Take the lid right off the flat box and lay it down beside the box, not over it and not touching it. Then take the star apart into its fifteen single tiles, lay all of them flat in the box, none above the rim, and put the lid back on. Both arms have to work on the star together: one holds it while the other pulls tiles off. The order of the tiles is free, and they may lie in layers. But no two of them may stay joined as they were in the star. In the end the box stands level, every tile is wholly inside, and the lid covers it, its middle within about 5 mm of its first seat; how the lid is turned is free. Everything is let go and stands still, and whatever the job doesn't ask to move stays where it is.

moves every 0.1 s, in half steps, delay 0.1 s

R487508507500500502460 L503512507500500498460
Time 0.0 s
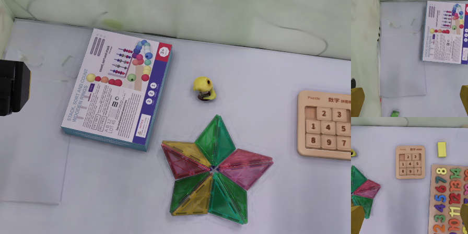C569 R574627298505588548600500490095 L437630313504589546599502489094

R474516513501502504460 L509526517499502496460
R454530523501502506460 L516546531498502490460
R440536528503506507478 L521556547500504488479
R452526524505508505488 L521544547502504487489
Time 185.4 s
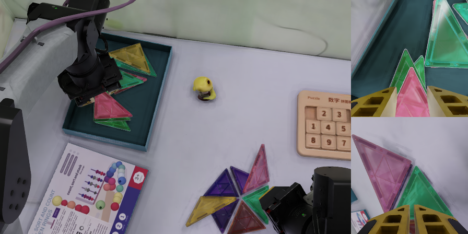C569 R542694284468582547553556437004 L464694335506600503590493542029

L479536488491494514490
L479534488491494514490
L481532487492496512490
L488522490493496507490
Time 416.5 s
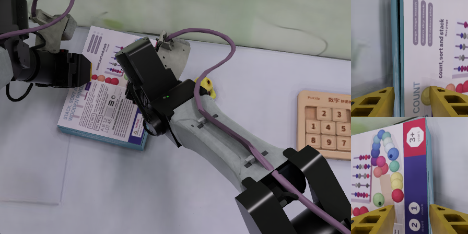C569 R490690340484580558592534479034 L454693347543584533590462479034

R503516495 L505488503507500505500
R506518497 L503488504507500505500
R505518495 L503486504507500505500
R505518495 L503486504507500505500
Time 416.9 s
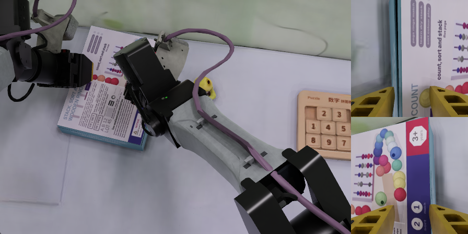C569 R489690340483580558592534479034 L454694347543584533590462479034

R505518495 L503488504505500505500
R505518493 L502494502
R505520493
R505518495
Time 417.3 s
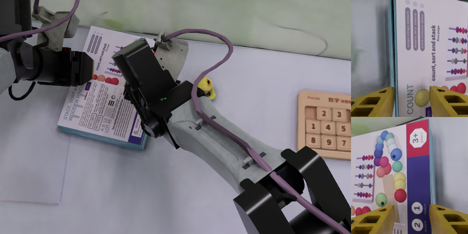C569 R489690341485579559592534479034 L455692348541584536591465477034

R503514495
R502512498
R502512498
R502510498
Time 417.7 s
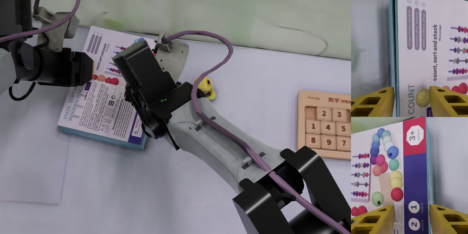C569 R490691340485580559592533479034 L454692348541584536591465478034

R502506498
hold
hold
hold
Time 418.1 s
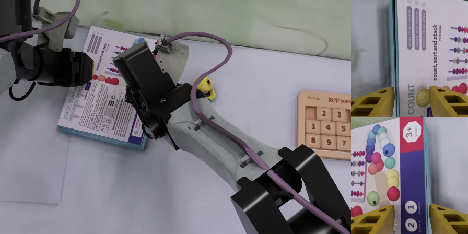C569 R490692340486580558592532478034 L455692348541584536591465478034

R486494503501498504500 L511500496499502496500
R474490505503496507500 L521500492499504494500
R464484505504494511500 L528498488497506493500
R455478509507492515500 L534496487496508491500
R455470509507492515500 L532490488496508489500
R455464509507492515500 L530484488496508491500
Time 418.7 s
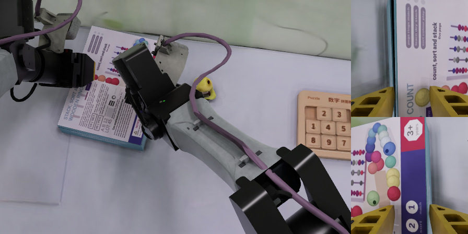C569 R490693340486580558592532478034 L455692347541584535591465478034

R455450511507492515500 L531472490496508489500
R453436511507492515500 L531458492496508489500
R453424511507492515500 L529448492496508489500
R455416511507492517500 L529442492498508490500
